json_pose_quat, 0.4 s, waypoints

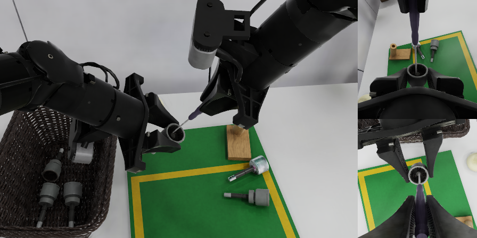R 350 -99 261, 26 48 -84, 96 -24 16, 10. L 376 -45 176, 16 -70 -70, -96 7 -29, 32. Camera 5 -9 583, 70 -10 -71, -14 -99 0
{"right": {"position": [0.350, -0.099, 0.261], "rotation": [0.107, -0.742, -0.606, -0.265], "gripper": 0.010}, "left": {"position": [0.376, -0.045, 0.176], "rotation": [0.174, 0.589, -0.709, 0.346], "gripper": 0.032}}

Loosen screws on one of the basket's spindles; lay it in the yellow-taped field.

{"right": {"position": [0.325, -0.147, 0.304], "rotation": [0.168, -0.715, -0.596, -0.326], "gripper": 0.000}, "left": {"position": [0.372, -0.055, 0.151], "rotation": [0.153, 0.572, -0.744, 0.310], "gripper": 0.000}}
